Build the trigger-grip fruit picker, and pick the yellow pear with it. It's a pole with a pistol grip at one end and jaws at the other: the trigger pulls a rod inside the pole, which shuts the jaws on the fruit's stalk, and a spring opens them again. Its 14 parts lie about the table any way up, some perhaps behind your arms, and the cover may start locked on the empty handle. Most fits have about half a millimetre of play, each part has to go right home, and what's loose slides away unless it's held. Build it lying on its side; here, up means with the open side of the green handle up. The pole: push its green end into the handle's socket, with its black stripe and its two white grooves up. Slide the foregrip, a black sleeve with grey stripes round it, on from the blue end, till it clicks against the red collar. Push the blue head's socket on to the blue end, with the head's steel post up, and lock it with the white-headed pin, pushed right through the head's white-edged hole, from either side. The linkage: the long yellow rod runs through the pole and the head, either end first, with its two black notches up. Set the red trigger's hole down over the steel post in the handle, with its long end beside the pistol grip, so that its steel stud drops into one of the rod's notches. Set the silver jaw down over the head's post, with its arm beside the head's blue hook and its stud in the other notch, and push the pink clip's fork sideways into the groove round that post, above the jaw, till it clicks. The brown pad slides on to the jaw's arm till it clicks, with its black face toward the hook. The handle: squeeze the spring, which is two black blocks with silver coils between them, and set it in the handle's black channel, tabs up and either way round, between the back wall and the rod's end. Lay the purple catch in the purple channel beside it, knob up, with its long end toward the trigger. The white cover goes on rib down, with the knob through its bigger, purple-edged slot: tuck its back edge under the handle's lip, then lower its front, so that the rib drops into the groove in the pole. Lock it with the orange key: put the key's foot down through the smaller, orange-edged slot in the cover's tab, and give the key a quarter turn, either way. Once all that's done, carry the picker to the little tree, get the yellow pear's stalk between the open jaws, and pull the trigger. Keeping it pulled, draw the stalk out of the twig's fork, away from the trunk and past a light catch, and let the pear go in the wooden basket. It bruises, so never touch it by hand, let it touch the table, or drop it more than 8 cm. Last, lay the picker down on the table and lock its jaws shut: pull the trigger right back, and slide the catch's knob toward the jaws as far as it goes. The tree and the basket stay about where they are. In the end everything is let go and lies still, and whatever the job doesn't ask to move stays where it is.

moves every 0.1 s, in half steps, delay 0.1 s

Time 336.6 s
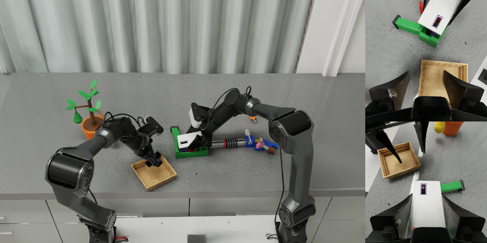C545 R507757483436576493489500599057 L476759469537589526558500418069

R499492498
R498494501
R498494501
R498496501
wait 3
R500508503
R501518504501502502490
R501520504
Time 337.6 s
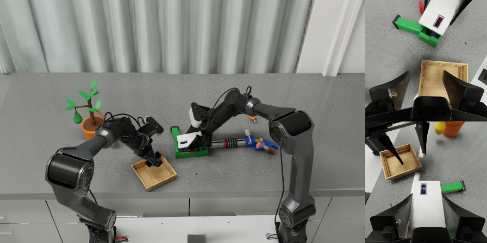C545 R507756482435576493490500599057 L476759469537589526558500418069

R503524503
R505526503
R507526505
R507528505
R507528505
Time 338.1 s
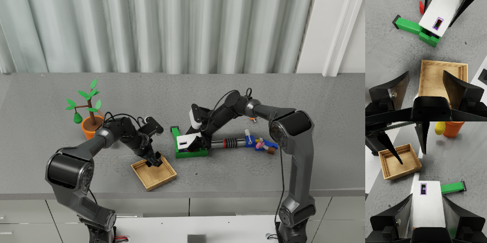C545 R507757482434575494490499599057 L476759469537589526558500418069

R507530505
R507530505
R507530505
R507530505
R505530503
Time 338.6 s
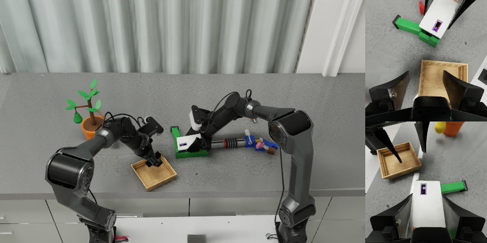C545 R507759482434575494490499599057 L476759469537589526558500418069

R504528502
R504526502
R504524502
R506522500
R506522500
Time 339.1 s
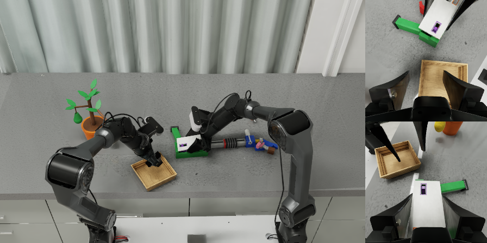C545 R506760482434575495491499600057 L476759469537589526558500418069

R506522500
R506518500
R506514500
R506514500
R506514500
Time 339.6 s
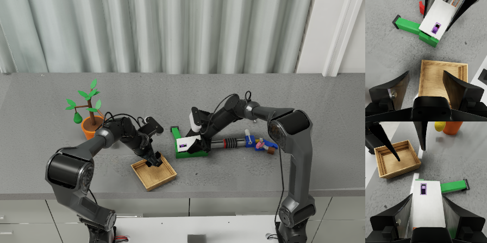C545 R506761482433574494491499600057 L476759469537589526558500418069

R506512500
R504512502
R504512502
R503510500
R504510499
R504510499
R504510499
R504510499
R504510499
R504510499
R504510499
R504510499
R504510499
R502504499499498498490
R500496497
R497492497500500500490
R496486498
R496486498
R496488498
R497488500
R497488500
R496486498
R496488498
R497488500
R497488500
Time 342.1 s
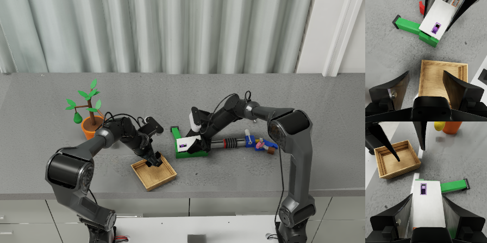C545 R506761482434575494491500600057 L476759469537589526558500418069

R497490500
R497490500
R497490500
R497492500
R497492500
R499492498
R499492498
R499494498
R499494498
R499494498
R499494498
R497496500
hold
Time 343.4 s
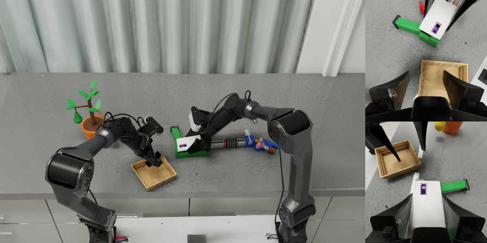C545 R506760482434575494491500600057 L476759469537589526558500418069

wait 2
R504500502
R510502505499500498490
R510504505
R508508506
R508512506
R507514505
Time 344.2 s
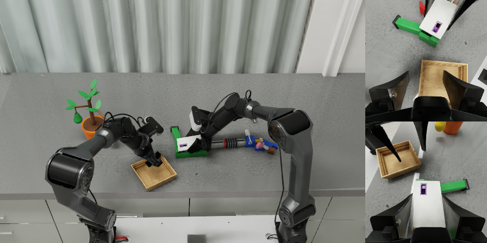C545 R507760482434575494491500600057 L476759469537589526558500418069

R507516505
R507520505
R505522503
R504524502
R504522505
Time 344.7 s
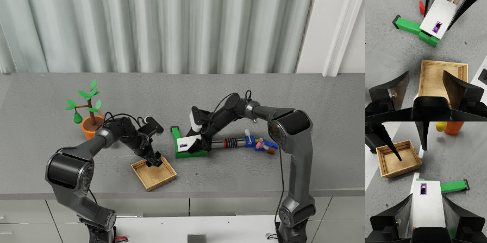C545 R507760482434575494489499599057 L476759469537589526558500418069

R504520505
R503520503
R504520502
R503520503
R504516502
R504516502
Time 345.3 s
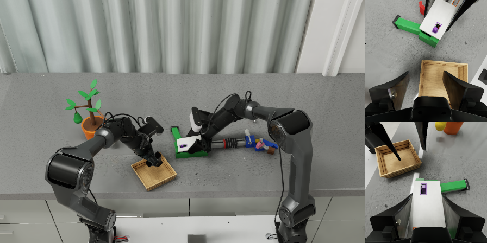C545 R507761482434575494490499599057 L476759469537589526558500418069

R504514502
R504514502
R504512502
R502506499
hold
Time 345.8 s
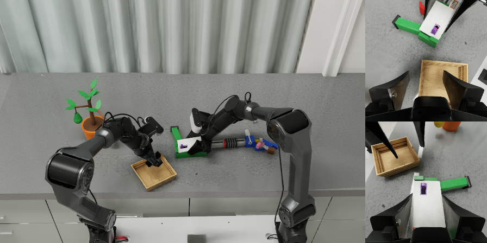C545 R507763483434575494492500600057 L476759469537589526558500418069

hold
R497500497
R493500498500498503490
R492502499500498506490
R492502499499498508490
R490504498499500511490
R490506498497500515490
R493508498497500515490
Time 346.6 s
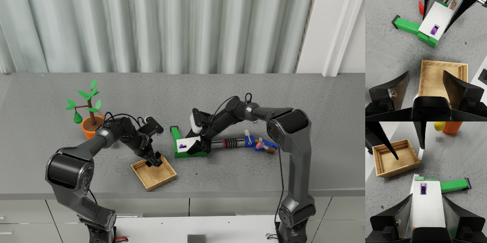C545 R506763483431572494491499600057 L476759469537589526558500418069

R493510498496500517490
R495510497496500514490
R493512495496500511490
R495512494497498508490
R495512494497498505490
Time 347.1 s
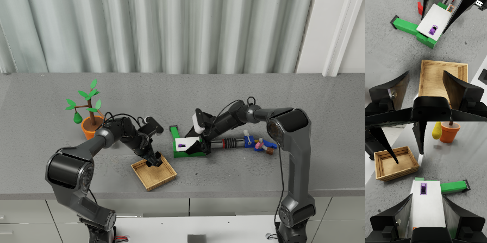C545 R505762483424565495491498600057 L476759469537589526558500418069

R498514494494500502490
R499514493493500501490
R501514492493500501490
R501514492493500501490
R501514492493500501490
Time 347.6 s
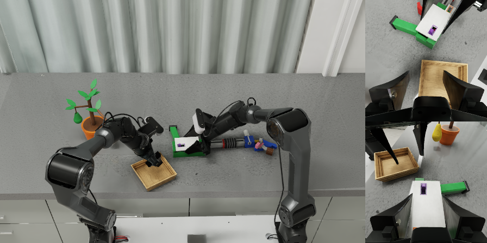C545 R505762483423564495491496599057 L476759469537589526558500418069

R501514492492500499490
R501514492492500499490
R501514492492500499490
R501514492492500499490
R501514492492500499490
R501514492492500499490
R501514492492500499490
R501514492493500498490
R503512495494500490490
R505510496494502481490
R502510499494502487490
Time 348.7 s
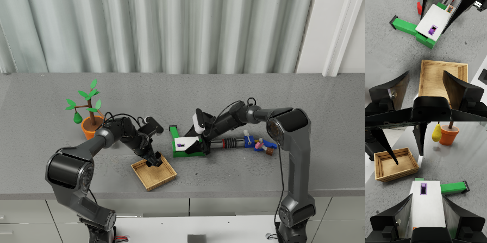C545 R505762483424564495491497600057 L476759469537589526558500418069

R500510500497502497490
R496510498501498504490
R495512497501498507490
R493512495498498507490
R492512494497498505490
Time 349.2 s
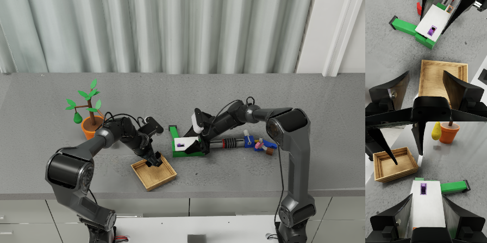C545 R504762484424565495492498600057 L476759469537589526558500418069

R495514494
R496514493
R499514493494500500490
R501514492493500498490
R501516492493500498490
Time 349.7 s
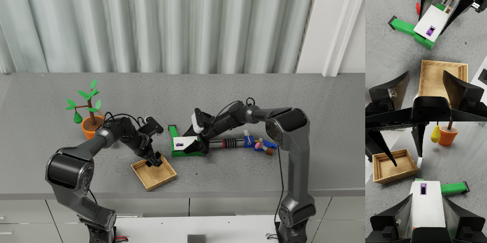C545 R503762484422563496492497600057 L476759469537589526558500418069

R501516492493500498490
R501514492493498498490
R501514492493500498490
R501514492493500498490
R501516492493500498490
R501516492493500498490
R501514492493500498490
R501514492493500498490
R500512494494502490490
R502508499495506478490
R500510500495506485490
R496510501499504496490
R494510500501500504490
R494510500502500509490
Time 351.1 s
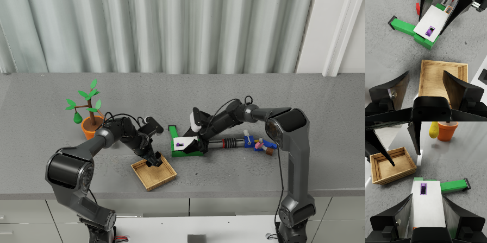C545 R503763484425566496495501600057 L476759469537589526558500418069

R493510498501498507490
R490512495
R493512492
R496514493
R498514494
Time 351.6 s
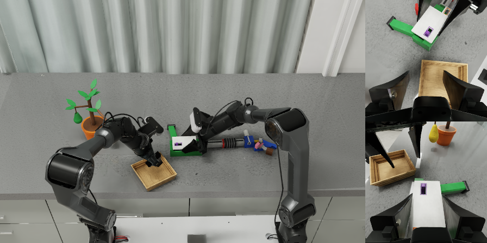C545 R502762485423563497494498600057 L476759469537589526558500418069

R498514494
R499514493
R499514493
R499514493
R499514493
R499514493
R500514494
R499514493
R499514493
R499514493
R500500497495502497490
R503488500495504494490
R507488499495504485490
R507486496499502480490
R506486495501500480490
R506486495504498483490
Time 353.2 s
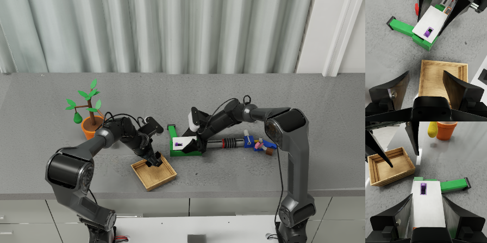C545 R503763484428569496497502600057 L476759469537589526558500418069

R503484497505498488490
R502486499505498490490
R500484497
R500484500
R500484500
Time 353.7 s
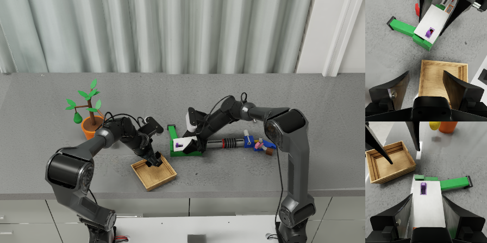C545 R503763484433574496495501600057 L476759469537589526558500418069

R500484500
R500486500
R499488498
R497488500
R497488500
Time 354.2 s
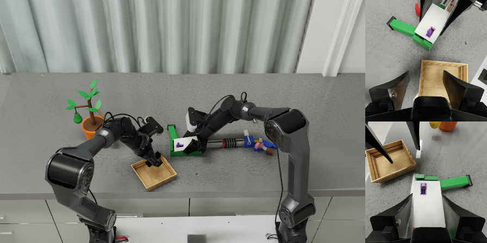C545 R504763484434575496496501600057 L476759469537589526558500418069

R497490500
R496490501
R496492501
R497494503
R497494503
R497494503
R498496501
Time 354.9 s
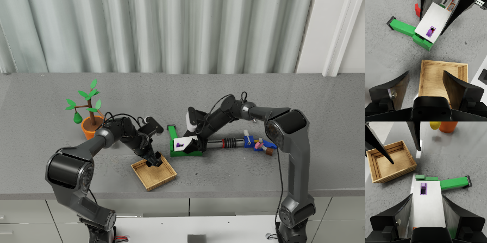C545 R504762484434575496495501600057 L476759469537589526558500418070

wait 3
R497502500
R495506497
R496508498500502503490
R498512501
R500516503500502503490
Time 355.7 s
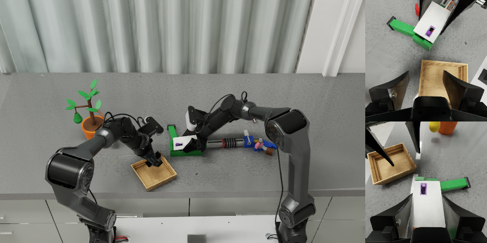C545 R503761484433574497496501600057 L476759469537589526558500418070

R501518502
R503518500
R503520500
R504520502
R504518502
